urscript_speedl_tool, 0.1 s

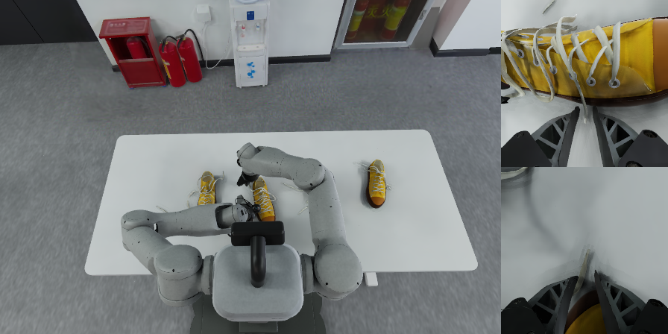R -32 1251 612, -6 100 6, 74 1 68, 25. L -17 1248 476, 30 84 44, 32 35 -88, 20. Camera 1268, -2 87 49, 100 2 0

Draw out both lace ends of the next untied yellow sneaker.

speedl(in_tool([0.001, 0.007, -0.007, -0.04, 0.00, -0.02]), a=5) # right
rq_move(180) # right
speedl(in_tool([0.000, 0.000, 0.000, 0.00, 0.00, 0.00]), a=5) # left
rq_move(193) # left
